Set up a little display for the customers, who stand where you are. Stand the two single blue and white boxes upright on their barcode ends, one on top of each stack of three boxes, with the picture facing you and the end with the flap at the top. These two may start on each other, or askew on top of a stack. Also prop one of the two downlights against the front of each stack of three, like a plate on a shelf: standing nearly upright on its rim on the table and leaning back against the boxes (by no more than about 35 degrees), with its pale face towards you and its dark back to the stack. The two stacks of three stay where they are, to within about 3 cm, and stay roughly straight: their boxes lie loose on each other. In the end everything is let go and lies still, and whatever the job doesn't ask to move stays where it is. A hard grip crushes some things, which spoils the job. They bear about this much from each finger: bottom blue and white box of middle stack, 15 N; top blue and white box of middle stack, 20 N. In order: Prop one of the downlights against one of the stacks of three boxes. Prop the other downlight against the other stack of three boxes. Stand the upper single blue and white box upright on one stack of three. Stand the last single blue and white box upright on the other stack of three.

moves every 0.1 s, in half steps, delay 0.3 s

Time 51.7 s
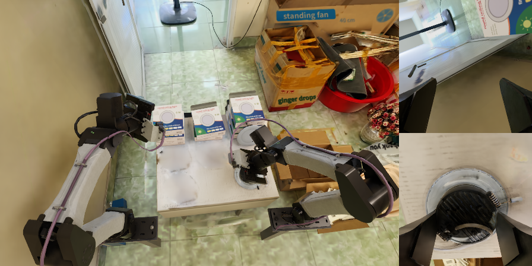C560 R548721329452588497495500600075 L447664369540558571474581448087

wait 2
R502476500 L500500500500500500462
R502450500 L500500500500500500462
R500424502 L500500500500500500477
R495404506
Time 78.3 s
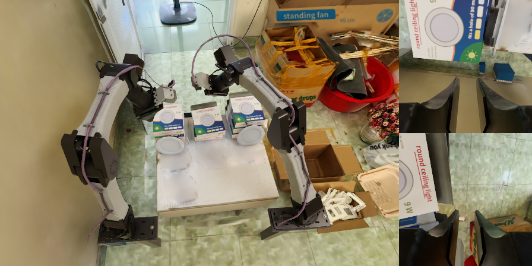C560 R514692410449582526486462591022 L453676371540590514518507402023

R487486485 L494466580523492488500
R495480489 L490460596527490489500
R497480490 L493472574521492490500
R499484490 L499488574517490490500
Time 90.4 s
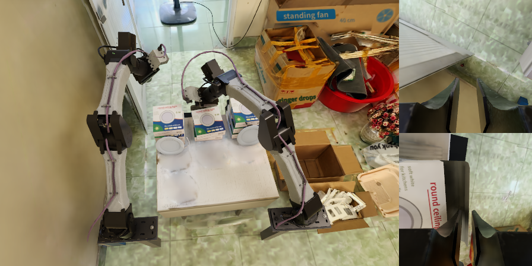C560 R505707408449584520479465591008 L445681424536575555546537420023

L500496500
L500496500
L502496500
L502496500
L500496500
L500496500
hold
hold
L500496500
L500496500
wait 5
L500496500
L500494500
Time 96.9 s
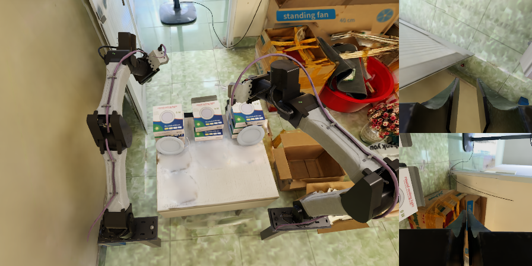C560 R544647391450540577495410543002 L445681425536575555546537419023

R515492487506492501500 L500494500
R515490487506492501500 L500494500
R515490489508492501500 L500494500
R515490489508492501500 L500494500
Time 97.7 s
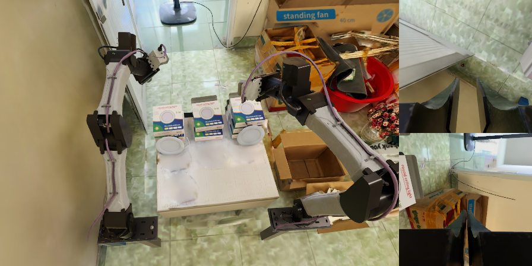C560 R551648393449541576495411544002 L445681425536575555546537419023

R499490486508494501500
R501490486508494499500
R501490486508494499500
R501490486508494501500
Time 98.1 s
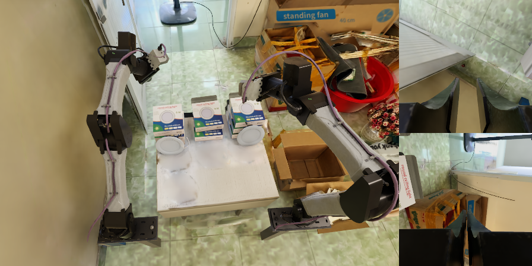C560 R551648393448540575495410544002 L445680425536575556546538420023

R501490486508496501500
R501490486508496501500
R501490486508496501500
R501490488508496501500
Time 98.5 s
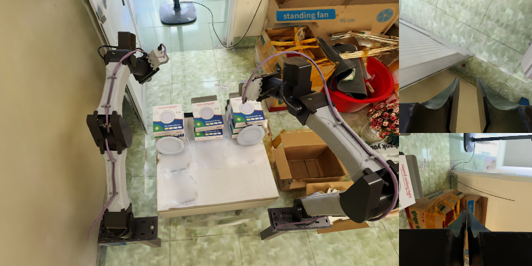C560 R551648393448541575494410544002 L445680425536575556546538420023

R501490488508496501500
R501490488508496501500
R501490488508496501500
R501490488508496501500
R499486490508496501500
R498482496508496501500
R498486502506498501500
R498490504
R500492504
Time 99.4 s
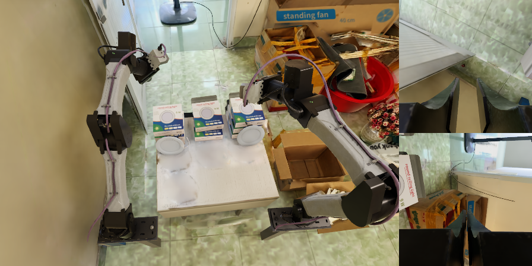C560 R552648391447540575494410544002 L445680425536575556546538420023

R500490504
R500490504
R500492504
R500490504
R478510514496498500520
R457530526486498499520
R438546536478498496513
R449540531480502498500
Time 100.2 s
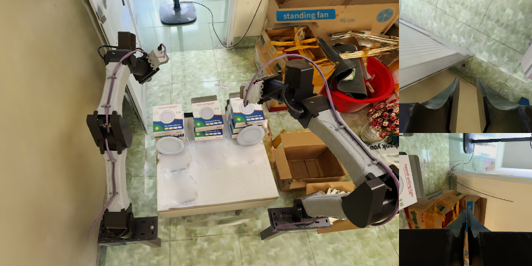C560 R551648390447540575493410543005 L445680425536575556546538420023

R453542527478504498500
R455544530476508498500
R442550538472508495500
R455548530476508496500
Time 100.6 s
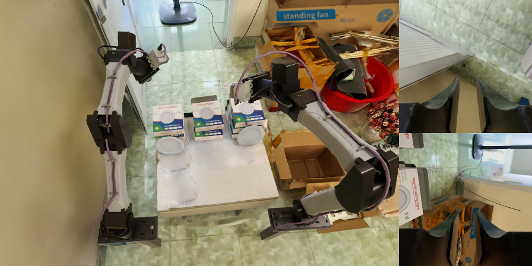C560 R544653394445546570490413549021 L445680425536575556546538420023

R457554524474508495500
R457556526472508495500
R442558534470508495500
R455554526474508495500
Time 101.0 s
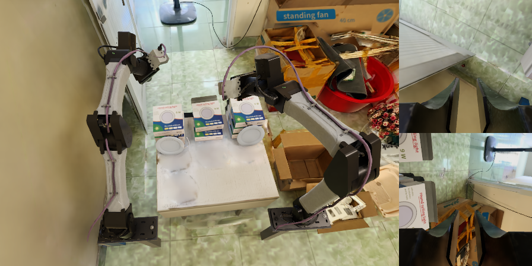C560 R536660398446555564488420559021 L445680425536575556546538420023

R456560520473508493500
R454564521469508493500
R441566530467506493500
R456564518473506491500
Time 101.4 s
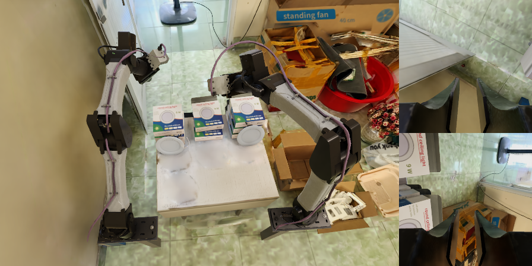C560 R528666403447562558488427567021 L445681425536575556546538420023

R459574510469506491500
R455576509467506491500
R441576524467506491500
R446590519467506491500
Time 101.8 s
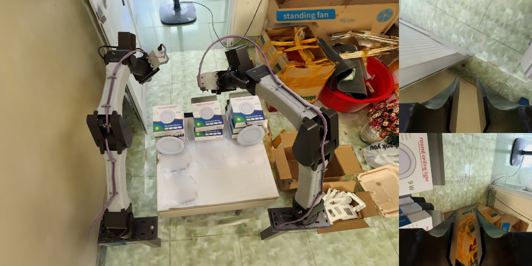C560 R520673407448569551487435575021 L445681425536575556546538420023

R459598508469506489500
R472592501471506489500
R478572498477504490500
R482562498483504492500
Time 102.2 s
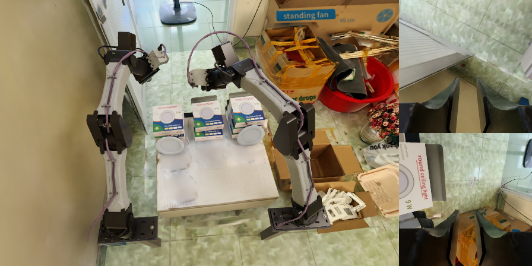C560 R511679413450574545487442580021 L445681425536575556546538420023

R486560495487502493500
R486560495488502495500
R484558498488502495500
R484558500490502495500
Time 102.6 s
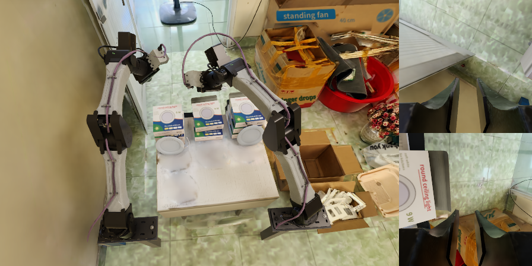C560 R508685415451577541486447584021 L445681425536575556546538420023

R482558502490502495500
R482556500490502495500
R482550502492502497500
R486546497492502497500
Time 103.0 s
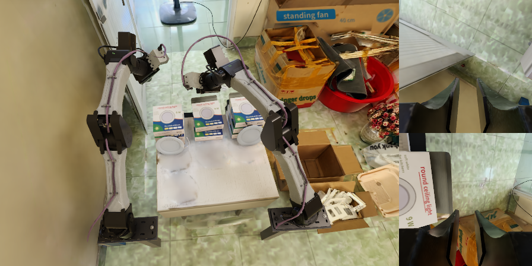C560 R508689416452578540486449585021 L445681425536575556546538420023

R488540495492502497500
R488538495492502497500
R488538495492502497500
R488538495492502497500
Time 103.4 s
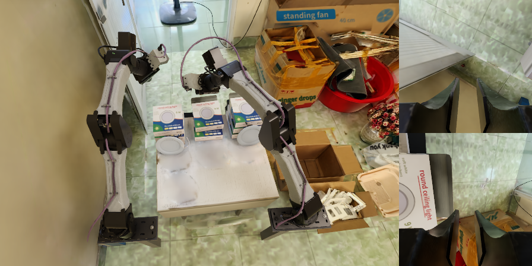C560 R507691417452579539486449585021 L445681425536575556546538420023

R488538495492502497500
R488538495492502497500
R490534495494502497500
R494520495
R498504498
hold
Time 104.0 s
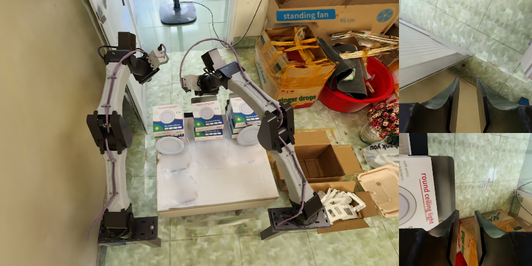C560 R506694417453580538486451586021 L445681425536575556546538420023

hold
hold
hold
hold
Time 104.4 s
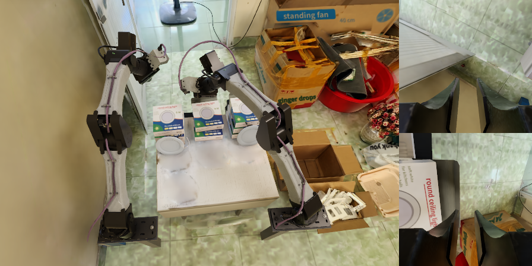C560 R505696416453580536486452587021 L445681425536575556546538420023

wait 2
R502514502
R502528502
R502538502
R500530502
R497510508
R497496510506500503500
R497496508506500503500
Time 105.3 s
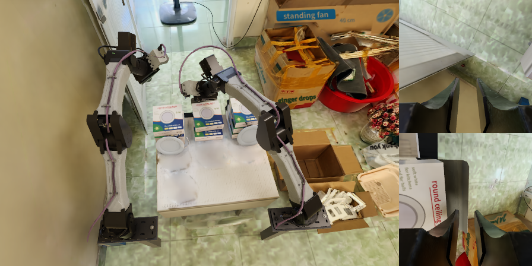C560 R505702415455582534485455588021 L445681425536575556546538420023

R497500506
R500508504
R500510502
R500504504
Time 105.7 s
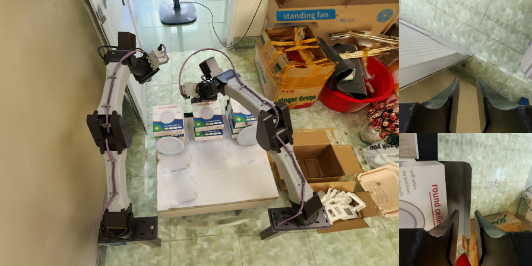C560 R505704416454582535485454588021 L445681425536575556546538420023

R500496504
R500494504
R500494502
R502494500
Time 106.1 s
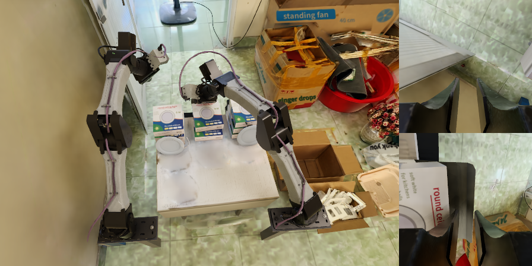C560 R505707416454582535485454587021 L445681425536575556546538420023

R500494500
R502494500
R502492500
R502492500
R500492500
R500492500
R502492500
R502492500
R502490500
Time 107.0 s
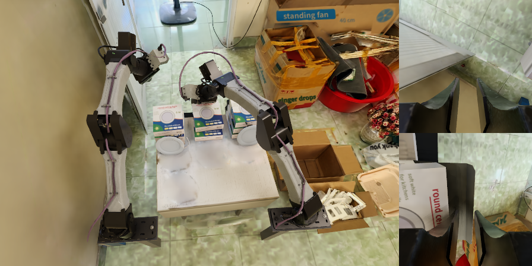C560 R505707416454581536486453587021 L445681425536575556546538420023

R502490500
R502490500
R502490500
R502490500
R502490500
R502490500
R502490500
R502490500
R502490500
R502490500
R502490500
R502492500
R503492490
R504490480
R505490470
R506492462
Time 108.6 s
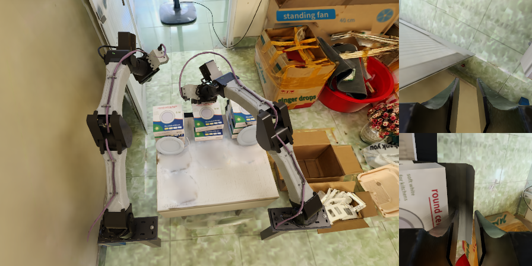C560 R505708417454581536486453587021 L445681425536575556546538420023

R503492454
R504492444
R502492436
R502492436
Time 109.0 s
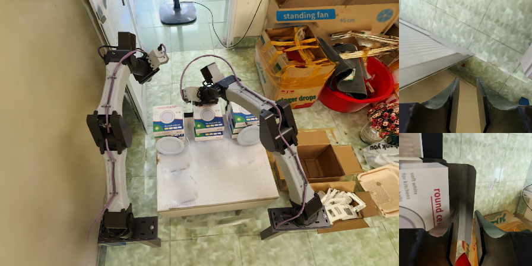C560 R506707413454581537486452586021 L445681425536575556546538420023

R500494436
R502494438
R502494438
R500492438
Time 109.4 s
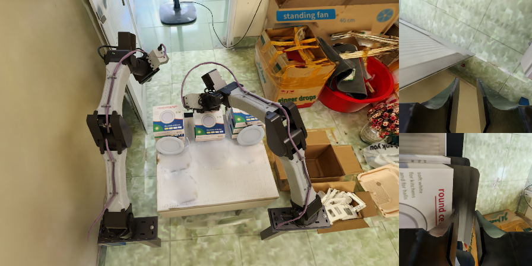C560 R508707404455581537485452586021 L445681425536575556546538420023

R500488442498502502500
R499484446496504500500
R500474460493508493500
R503466470489510489500
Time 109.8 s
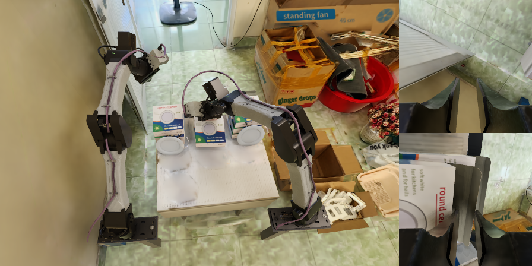C560 R509707395455581537484452587021 L445681425536575556546538420023

R509460475486514482500
R508452477484514480500
R511460475482514478500
R517480470477514474500
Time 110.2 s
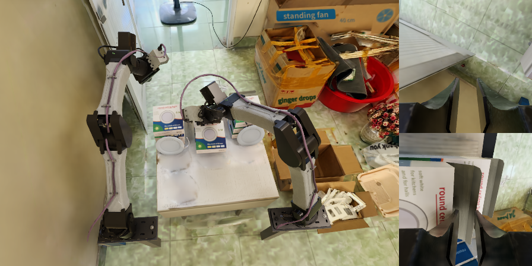C560 R509705388458584535485456588021 L445681425536575556546538420023

R521510472476512475500
R524528478480510478500
R524536480484506482500
R516528485487504487500
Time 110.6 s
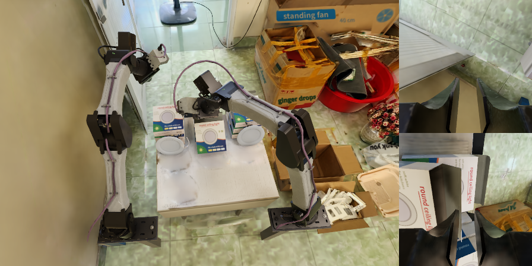C560 R507693387463586535487459590021 L445681425536575556546538420023

R509522493491502491500
R505518494493502493500
R502518496495502493500
R502518496495502493500
